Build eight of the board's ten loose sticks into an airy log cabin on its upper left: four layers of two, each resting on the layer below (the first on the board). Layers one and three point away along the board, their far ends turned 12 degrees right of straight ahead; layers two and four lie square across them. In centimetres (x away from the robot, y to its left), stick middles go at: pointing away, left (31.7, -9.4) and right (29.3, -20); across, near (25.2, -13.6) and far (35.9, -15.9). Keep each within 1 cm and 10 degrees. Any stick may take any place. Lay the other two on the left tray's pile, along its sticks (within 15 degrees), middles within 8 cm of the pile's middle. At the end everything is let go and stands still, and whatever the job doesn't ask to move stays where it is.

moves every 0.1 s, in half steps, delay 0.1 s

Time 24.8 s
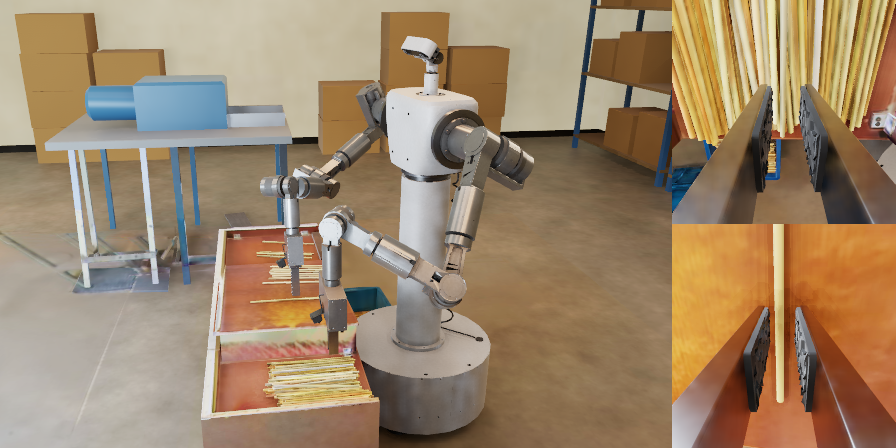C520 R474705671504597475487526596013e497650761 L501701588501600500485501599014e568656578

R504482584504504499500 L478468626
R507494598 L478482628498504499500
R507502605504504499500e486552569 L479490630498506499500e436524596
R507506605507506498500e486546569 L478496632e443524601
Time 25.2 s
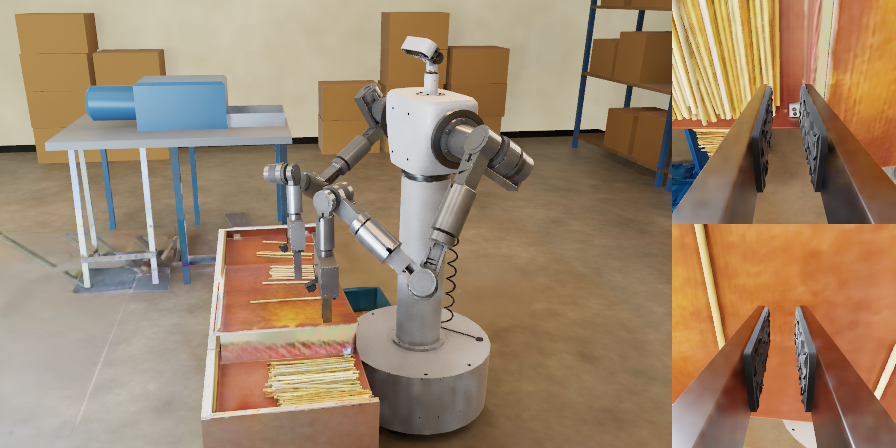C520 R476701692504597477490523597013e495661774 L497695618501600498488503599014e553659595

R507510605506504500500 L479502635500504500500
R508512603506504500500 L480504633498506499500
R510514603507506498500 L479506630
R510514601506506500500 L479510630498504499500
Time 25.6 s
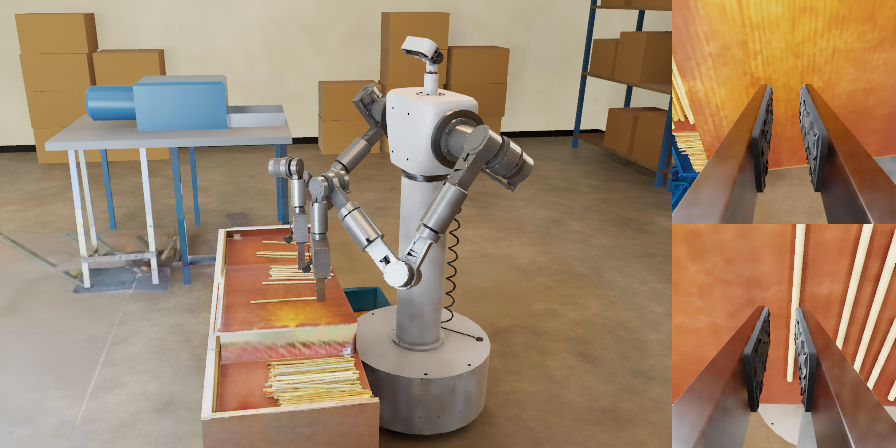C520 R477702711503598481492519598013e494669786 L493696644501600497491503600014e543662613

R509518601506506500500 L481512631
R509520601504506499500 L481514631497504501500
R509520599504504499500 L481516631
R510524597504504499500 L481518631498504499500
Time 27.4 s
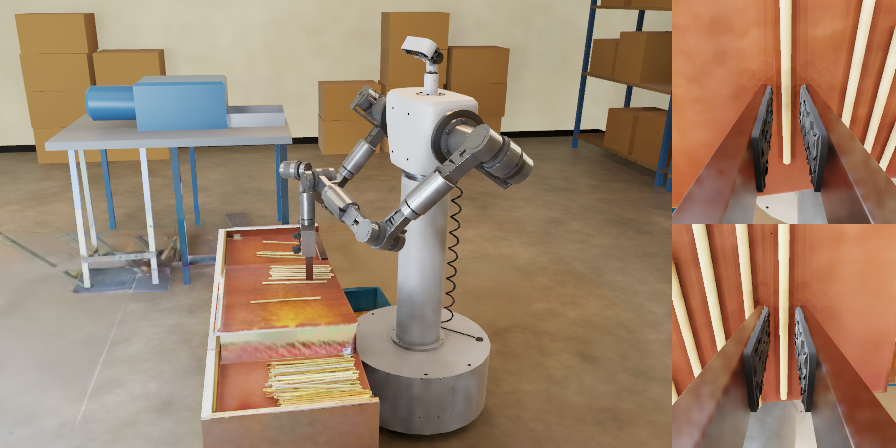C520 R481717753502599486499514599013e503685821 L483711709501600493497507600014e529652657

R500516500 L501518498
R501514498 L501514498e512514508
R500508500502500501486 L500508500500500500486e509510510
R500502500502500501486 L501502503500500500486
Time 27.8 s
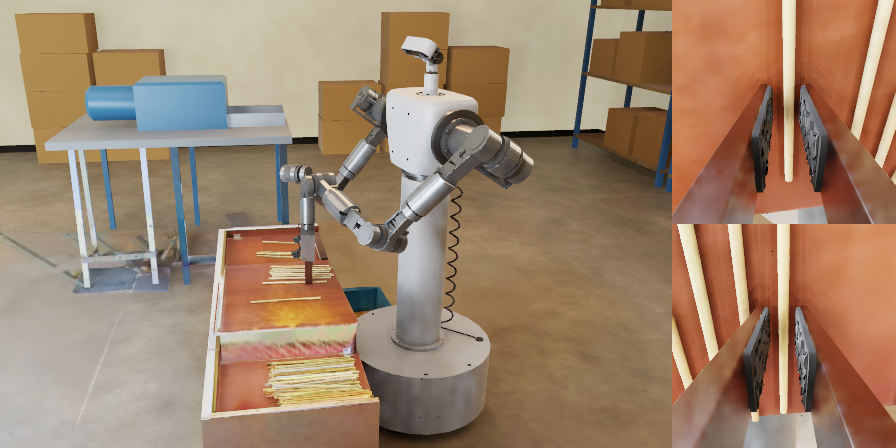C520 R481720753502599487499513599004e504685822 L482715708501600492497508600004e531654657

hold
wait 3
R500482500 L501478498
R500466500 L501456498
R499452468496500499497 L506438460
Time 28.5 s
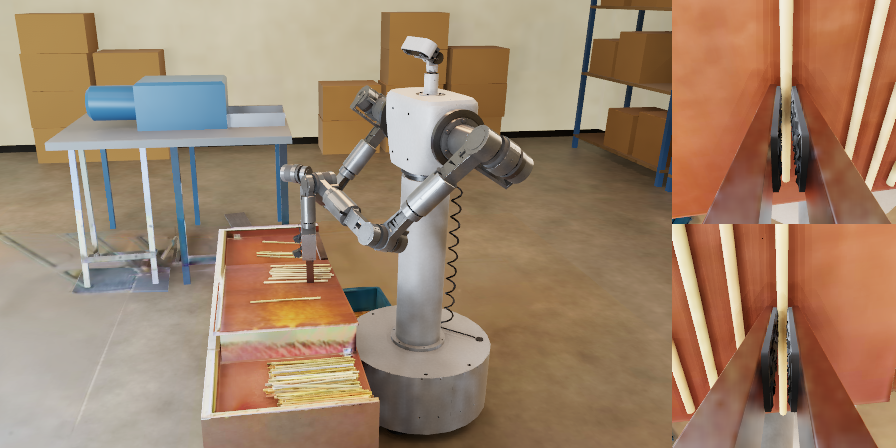C520 R481719754502599488499512599004e503685820 L483713708501600493497507600004e530654656

R497442437492500499497 L509428420502498501497
R496446409489498500497 L513442392
R495458394487496500497 L516458378500496500497e519526424
R496466388485496499497 L517470370500494500497e526528422
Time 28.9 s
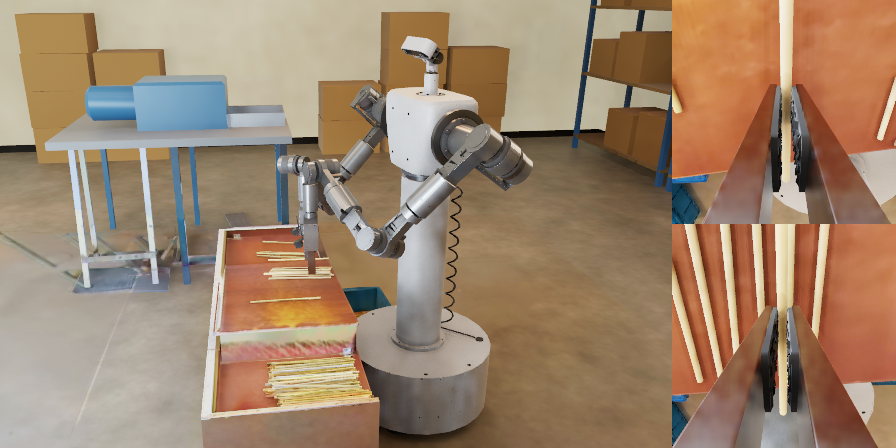C520 R480707736503598481498519598004e499680806 L486697688501600494495506600004e530654642

R498470387485496499497 L516474372502494501497
R499474385485496499497 L519480371
R497476384484496498497 L519484369502496501497
R496480386483496500497 L517488368504494501497
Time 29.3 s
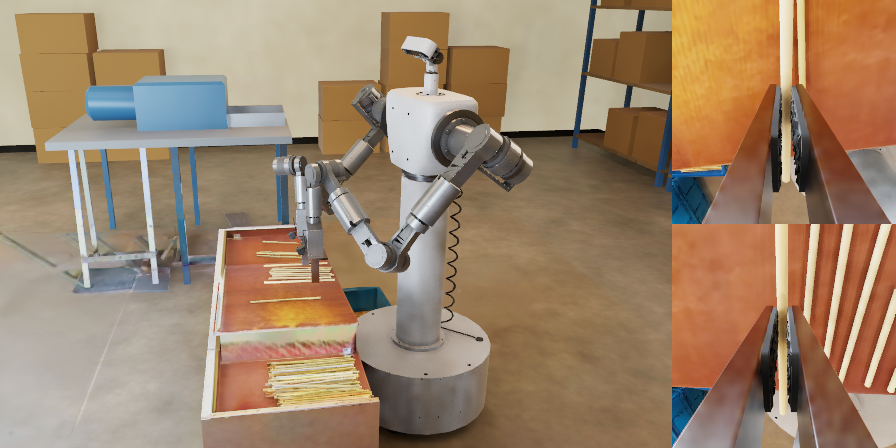C520 R480702715504596471496529596004e498675793 L489694664501600495492505600004e535658625

R496482386483496500497 L518490366
R499484385484496498497 L520494367502496501497
R499484385484496498497 L520498367502494501497
R499486385485496501497 L519504369500494500497
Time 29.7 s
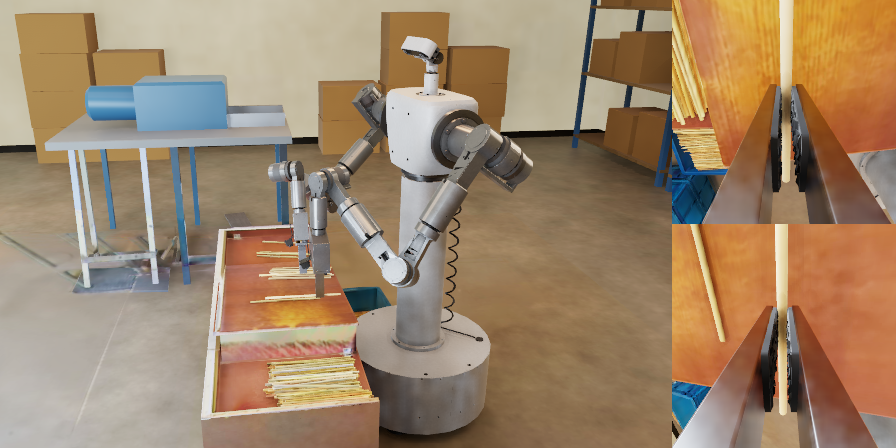C520 R479699690506591460493541591004e499669781 L493692635501600497490503599004e544658604

R499488385485496501497 L519506369500494500497
R499492385485496499497e492458452 L519516369
R499494385485496499497e490452452 L519526369502496501497
R498498393489498500497 L519546381e571506449
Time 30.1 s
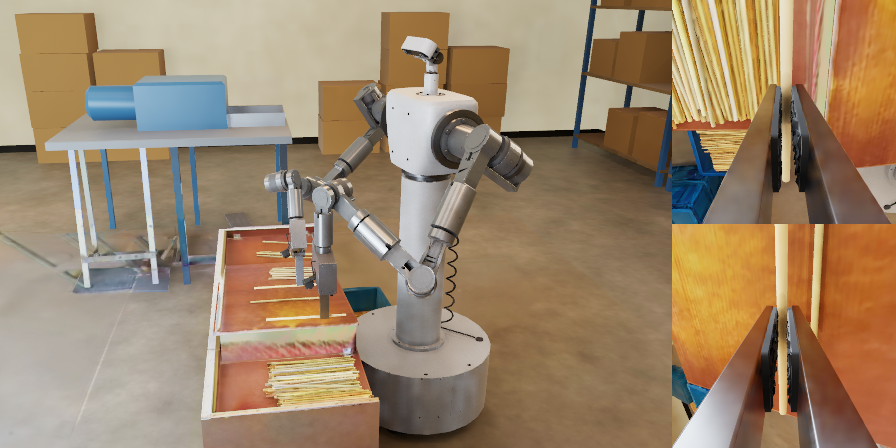C520 R477697662507586449491552585004e499659769 L497694603500600499487501599004e558656585

R499504402492498499497 L518562392502496501497e568512465
R500512423492498499497 L512574430
R502518441 L510580461500496500497
R502522465 L505564485
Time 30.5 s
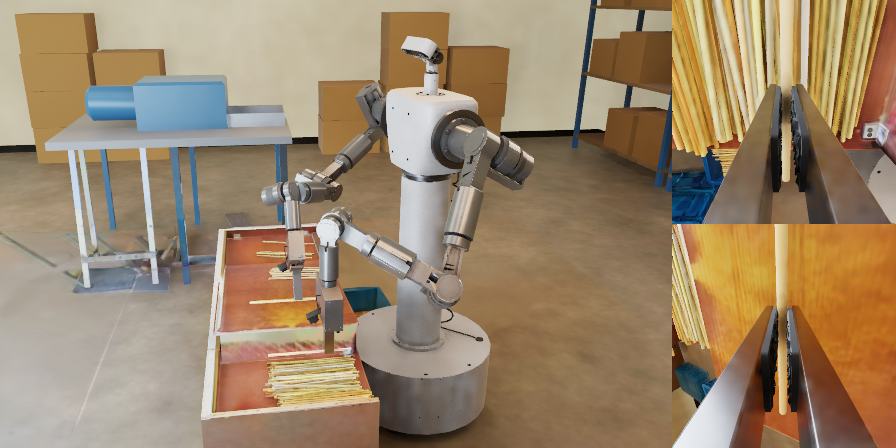C520 R478701645508583445490556582004e499651761 L499710587499600500485499599004e570658578

R498520482 L502544494
R499516491 L501530498
R499512497 L498518499
R501506498 L502510501
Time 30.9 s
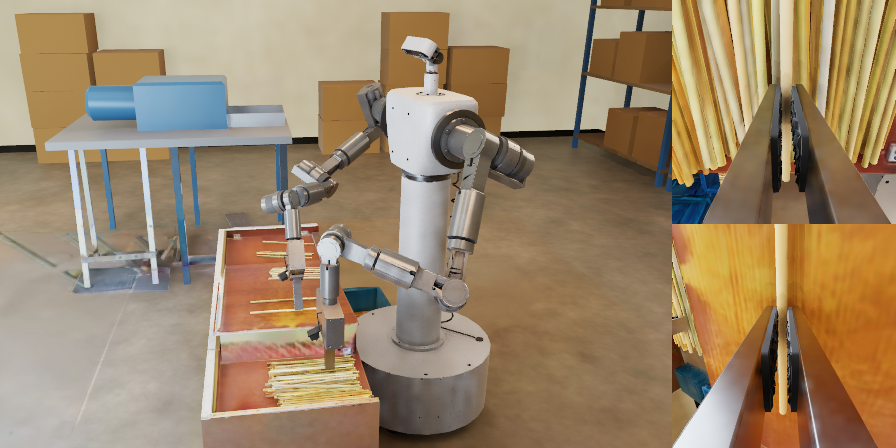C520 R478705642508583445490556582004e496648760 L500717586499600500484500599004e573661579

hold
hold
hold
R503498499500500500514 L498500499500500500514
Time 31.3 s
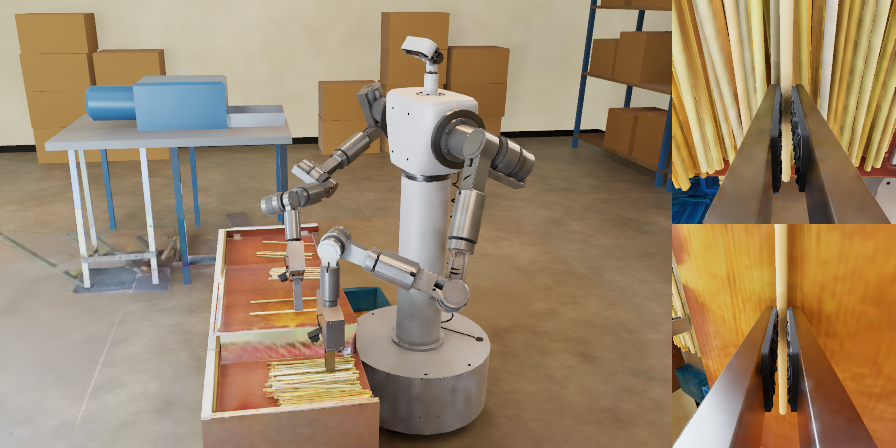C520 R478705642508583445490556582004e496648760 L500717586500600500484500599004e573661579

R503498499500500500510 L500500500500500500510
R500482517 L500494500
R501466534 L498488499
R508472577506500500500 L500482500
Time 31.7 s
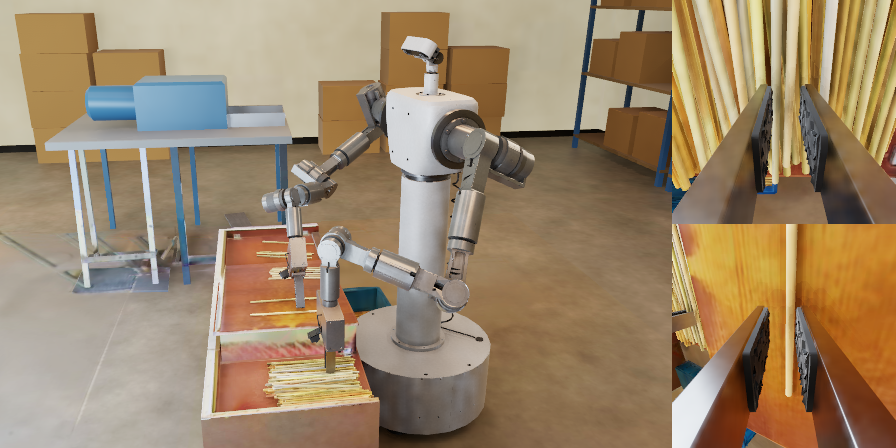C520 R479701644508583444489556582014e495649762 L500717586500600500484500599015e573661579

R515484618513502500500 L502478501
R517498636516504502500 L500470500
R520508641519504500500e501558568 L501464498
R519514643521504501500e505552563 L501456498500500500540
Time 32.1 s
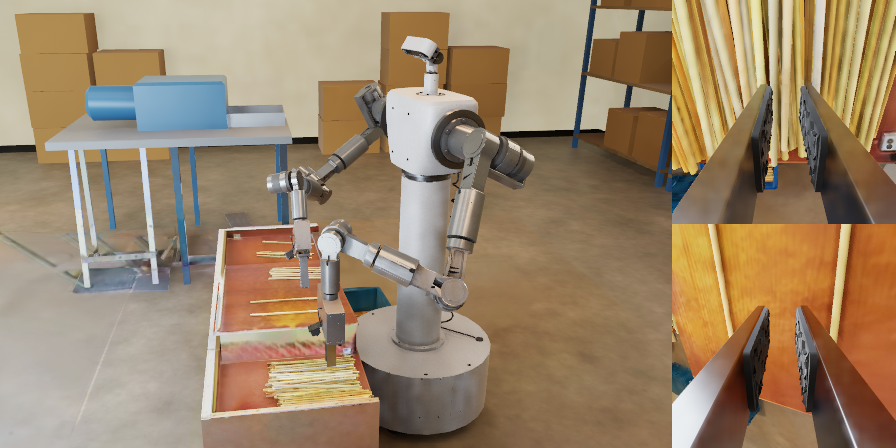C520 R482698668507588452491548587014e491659776 L501712587500600500485500599015e572659578

R522514642521506501500 L503450497500500500540
R522516640521506501500 L504448495500500500540
R522520640523506502500 L504448495500500500540
R524522640523504502500 L506450496500500500524
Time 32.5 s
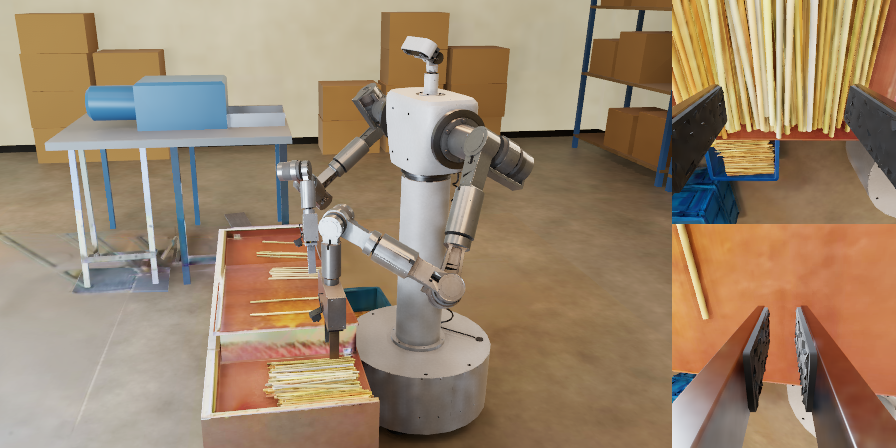C520 R487701703504595469495531595014e491669791 L502700586500600500485500599089e569655576

R525522638521504501500 L508456494500500500504
R524528636519504500500 L509466493
R524530636517504500500e525540573 L507472492
R521532618513504500500e530538570 L506480494
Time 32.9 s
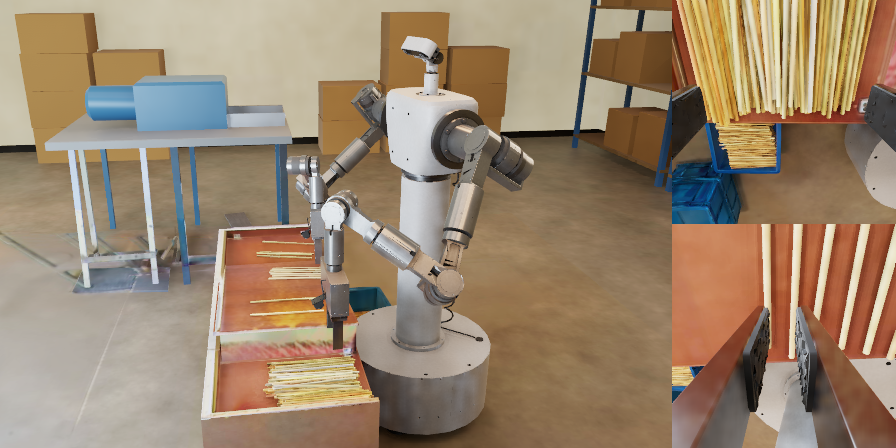C520 R492706733503598483498517598014e493676805 L503692584500600500485500599094e568652574

R519536600511502500500 L508484494e497502503
R512536566506500500500 L506488496e499504504
R508534537 L503492497
R507526517 L503494499
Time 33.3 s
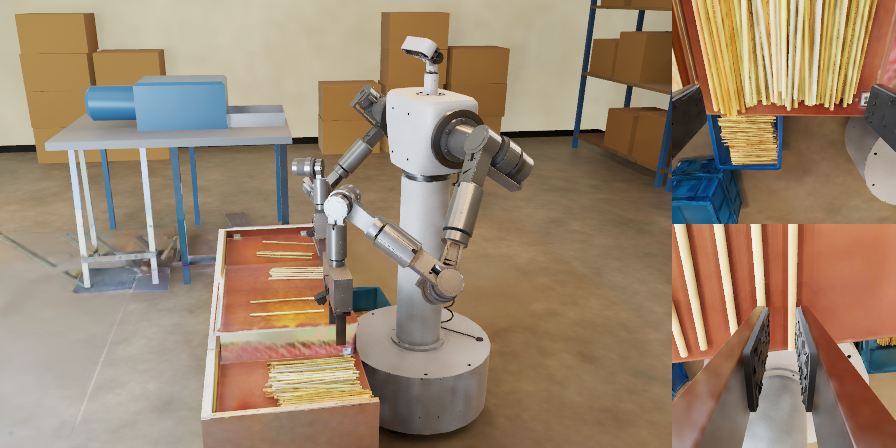C520 R493713748502599487499513599014e497681817 L505690583500600500484500599094e568652574

R504520506 L503496499
R502510501
hold
hold
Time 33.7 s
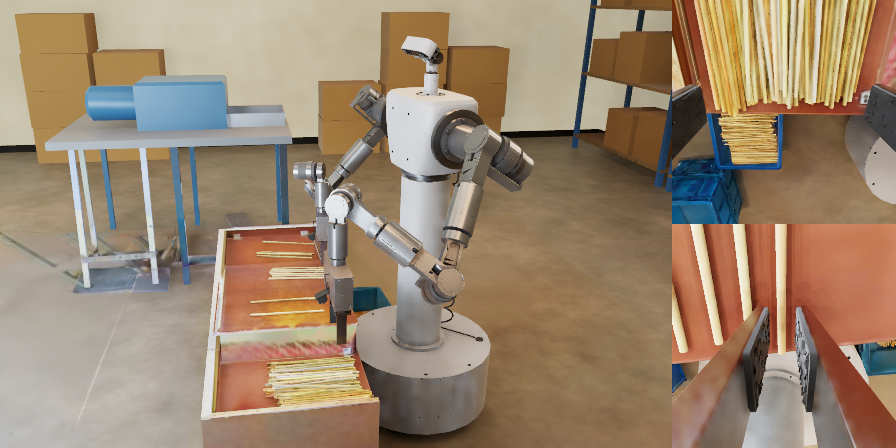C520 R494716749502599487499513599014e499683820 L505689583500600500484500599094e568652574

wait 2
R503510499
R501518496
R499518496
R501514498
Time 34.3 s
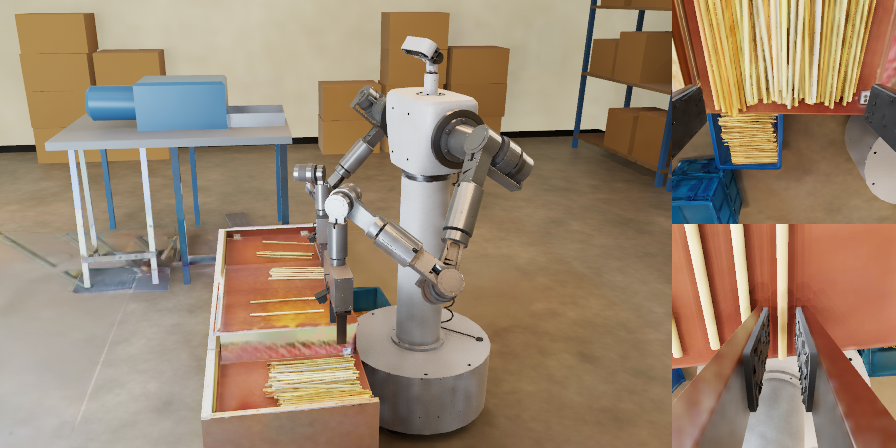C520 R494718748502599487498513599014e499683821 L505689583500600500484500599094e568652574

R500506500500500500486
R500502500500500500486
hold
hold
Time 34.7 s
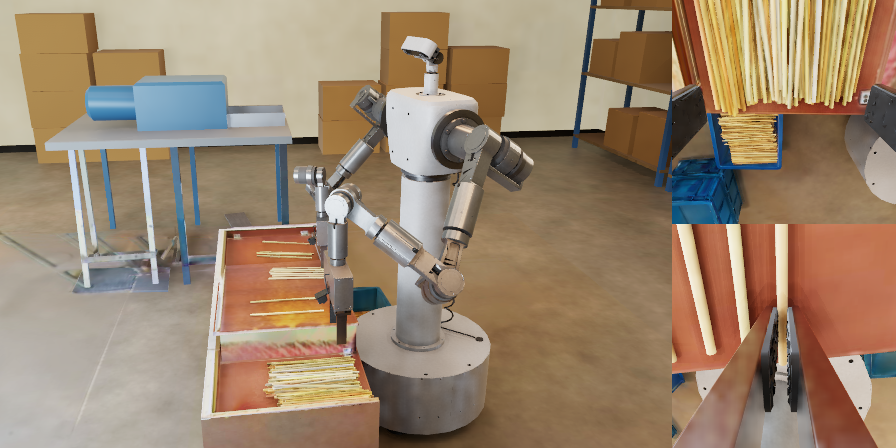C520 R495719748502599487498513599004e498683820 L505689583500600500484500599094e568652574

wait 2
R498478499500498500497
R496454499502494501497
R488438457502470505497
R481432417501446509497
R475442393500432513497
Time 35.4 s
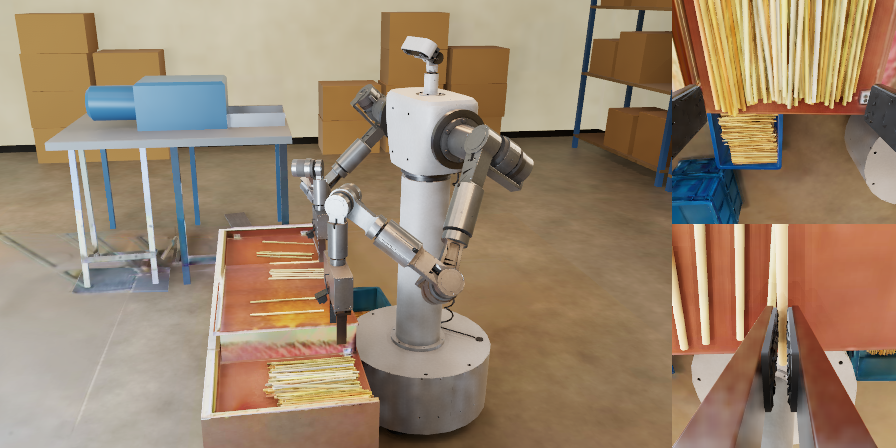C520 R492708740501599489476511597004e491676810 L505689583500600500484500599094e568652574

R472458382501422515497
R472470382501418515497
R475476387501418515497e478436413
R475480387503418516497e495442413
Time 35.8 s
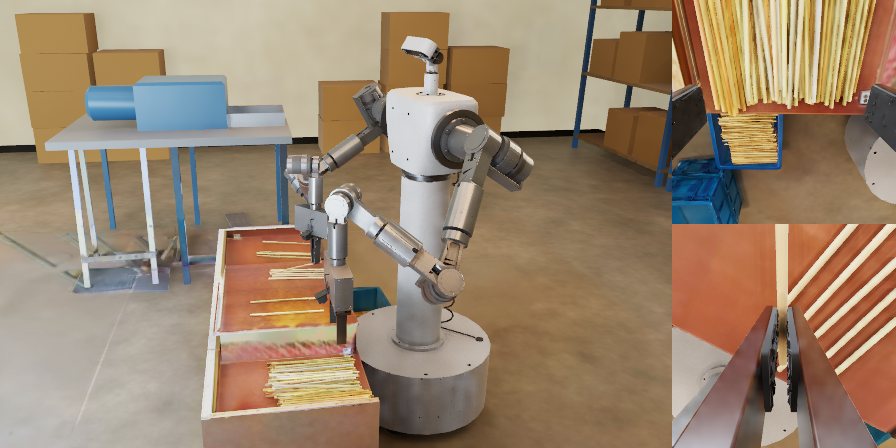C520 R486701715497599489422505563004e480660790 L505689583500600500484500599094e568652574

R476484383501418515497
R475490381501422515497
R476496377502428513497e525442413
R481508393500444511497e543466422
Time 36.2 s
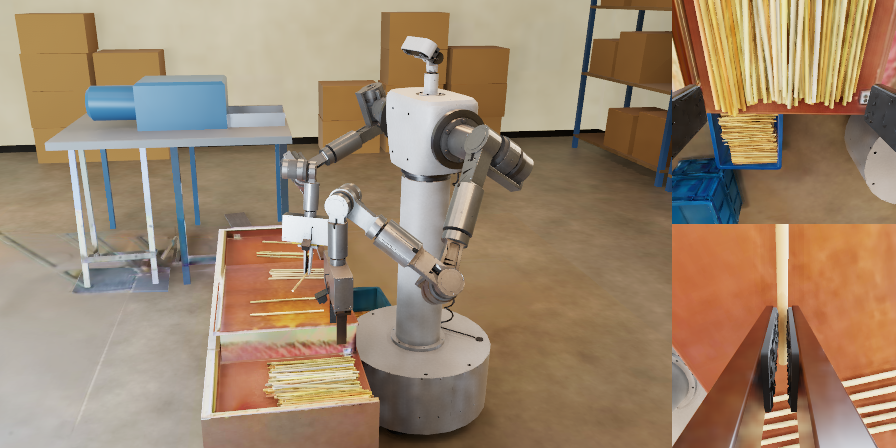C520 R481700692493599488401495513004e480648775 L505689583500600500484500599094e568652574

R487520412502462507497
R492526444501480503497
R497528471e535510479
R500524487e534522487
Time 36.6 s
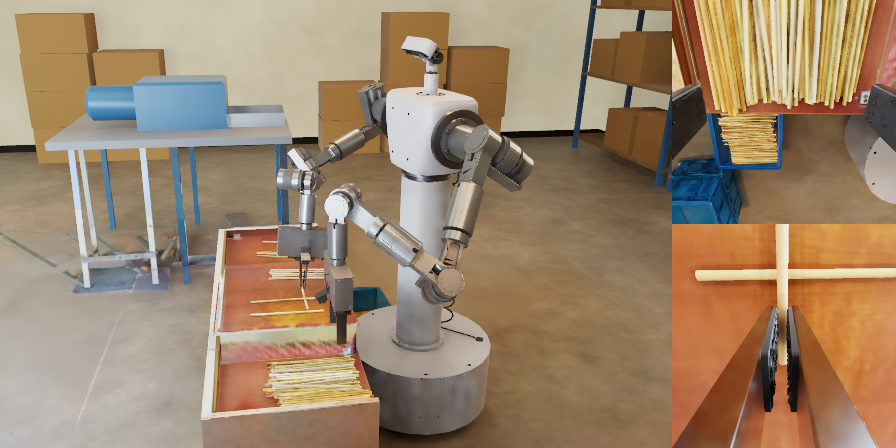C520 R478704676492599486401491488004e486642763 L505689583500600500484500599094e568652574

R504518495
R503510499
hold
hold
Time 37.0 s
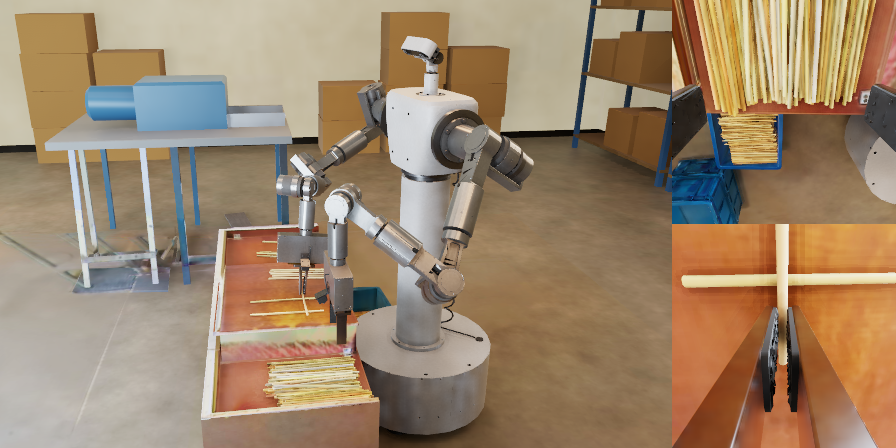C520 R478708675493599487401491489004e490645762 L505689583500600500484500599094e568652574

hold
R500498500499498502514
R501498498499498502510
R501482509500504500500
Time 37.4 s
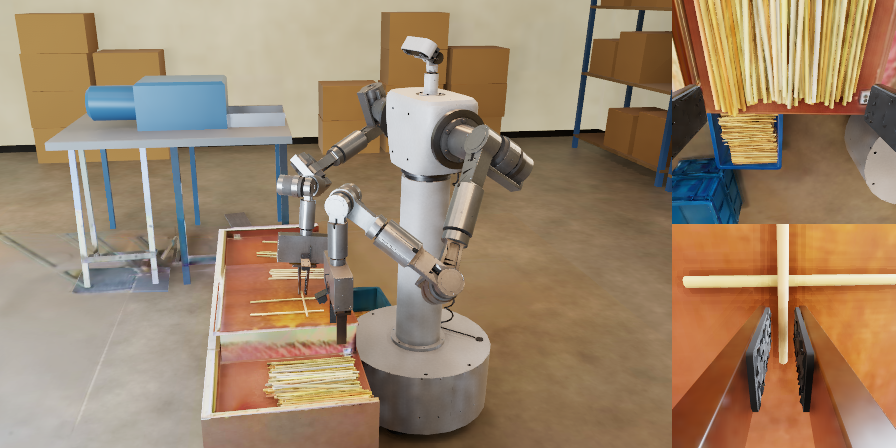C520 R479708675492599486401491488015e490646762 L505689583500600500484500599094e568652574

R504464518501508498500
R513468560500532494500e506542532
R522476599497556490500e512574555
R525494609498570489500
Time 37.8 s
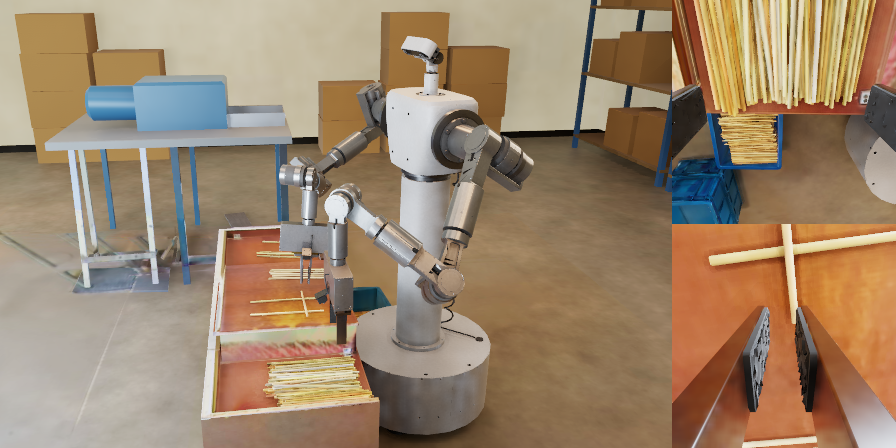C520 R481701684493599487400494506014e491650766 L505689583500600500484500599094e568652574

R523506608498576487500
R522510604497578486500
R522512599497578484500
R522514599499578485500
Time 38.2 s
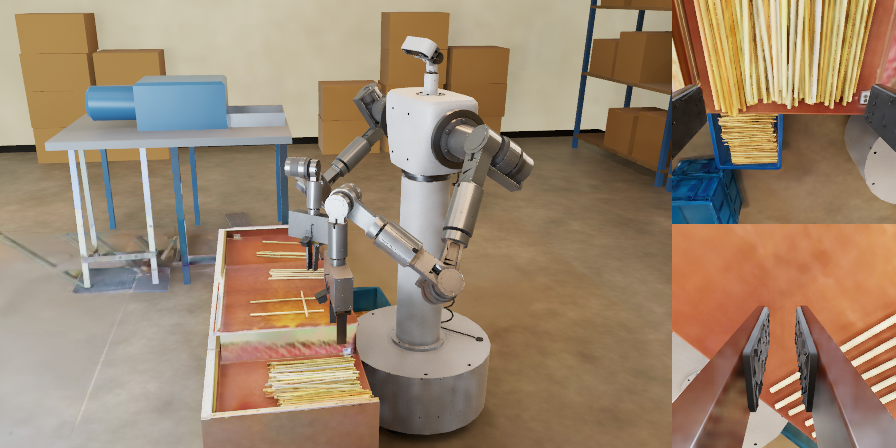C520 R486701707497599489421504562014e497666779 L505689583500600500484500599094e568652574

R523516597498580487500
R525522602498578487500
R527528608498574487500
R522532593498556489500e547548570
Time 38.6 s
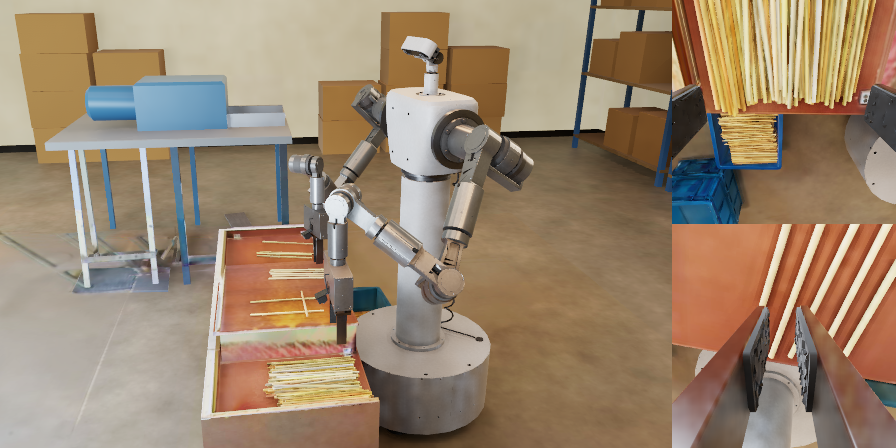C520 R491706731501599488479512597014e509679792 L505689583500600500484500599094e568652574

R519536577499540491500e540538567
R514536550501522496500
R508534526
R503526510
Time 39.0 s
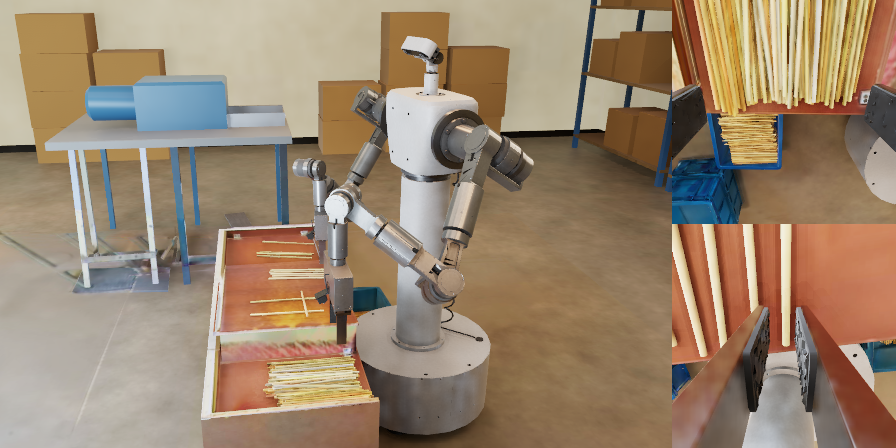C520 R494713742503599488499512599014e516686802 L505689583500600500484500599094e568652574

R502516501
R500506500
hold
hold
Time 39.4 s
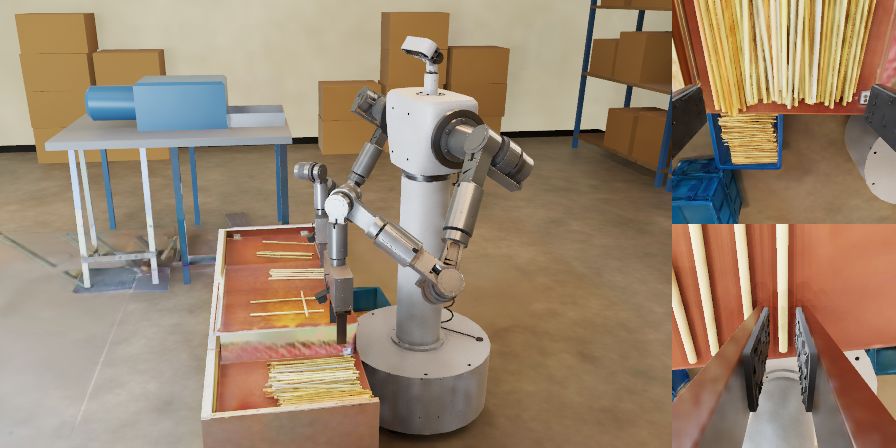C520 R494715743503599487499513599014e518687804 L505689583500600500484500599094e568652574

hold
R501510498
R501518498
R501516498
R501512498
R501508498500500500486
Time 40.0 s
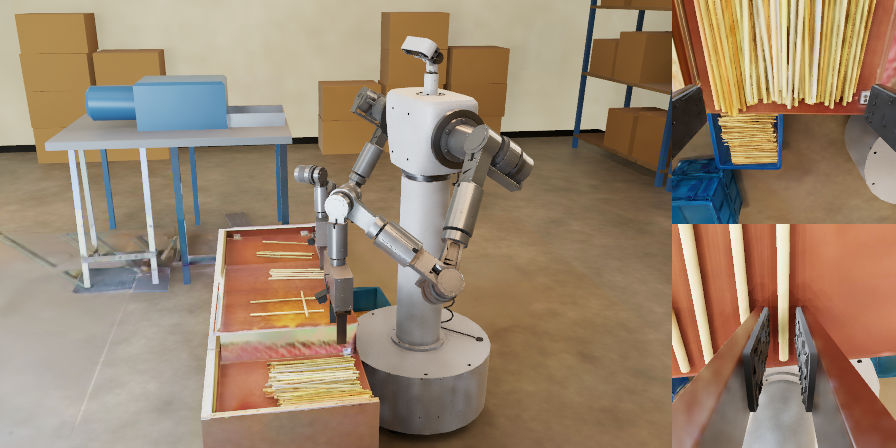C520 R494718742502599487499513599014e519688805 L505689583500600500484500599094e568652574

R500502500500500500486
hold
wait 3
R498476499500496500496
R494454498499492502496
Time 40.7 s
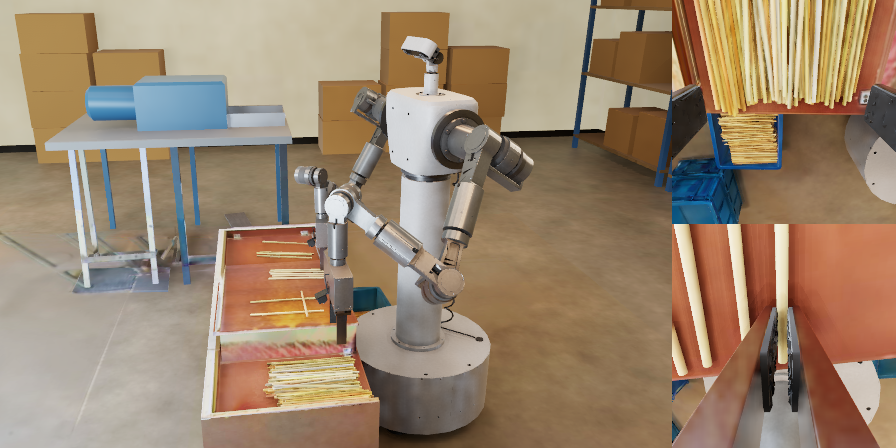C520 R494718743503599489498511599005e516686803 L505689583500600500484500599094e568652574

R469440457502472507496
R447434422504452512496
R435442398504434518496
R430458388506422519496
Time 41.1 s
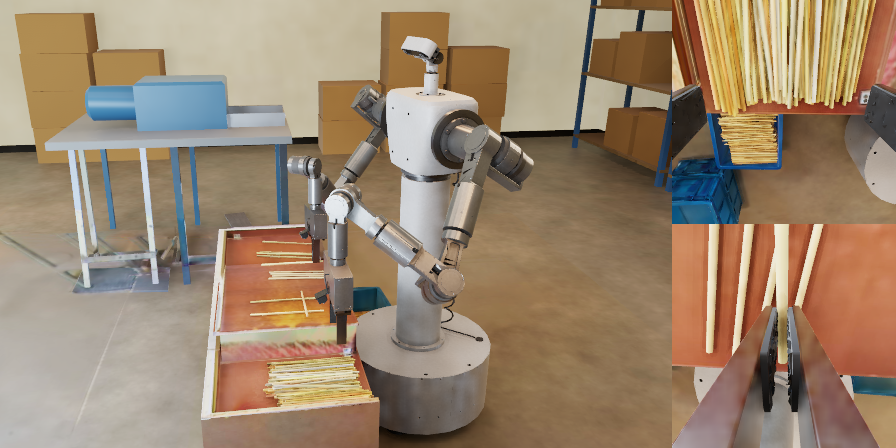C520 R486707732499600490470509595005e505678794 L505689583500600500484500599094e568652574

R430468388506420519496
R431474390505418521496
R432482388507416522496
R432484387507416522496
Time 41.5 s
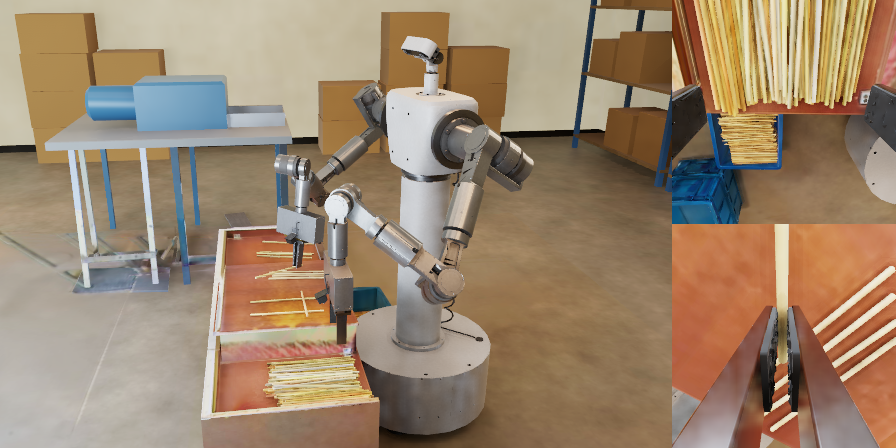C520 R471701708490599491418497558005e488661781 L505689583500600500484500599094e568652574

R433490385505424521496
R432496382504430518496
R443506399503446514496e515440433
R454516415503462510496e532452435
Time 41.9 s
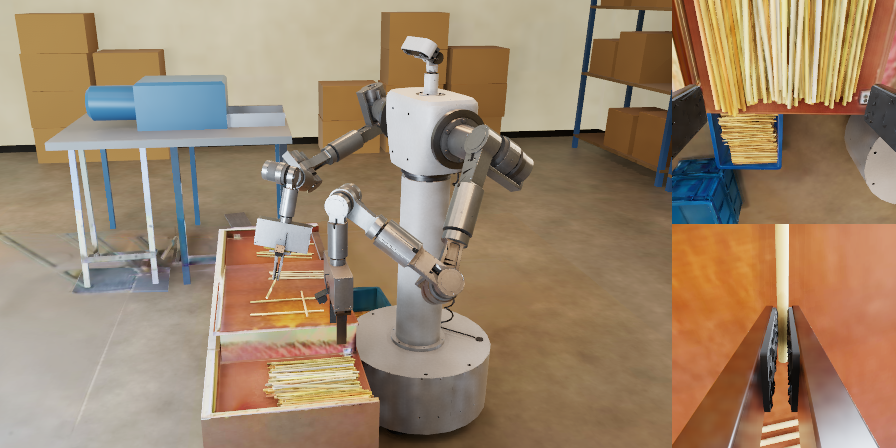C520 R456701683481597487402482504005e483644768 L505689583500600500484500599094e568652574

R475528444501480504496
R490528469499494502496
R497524486
R499518496
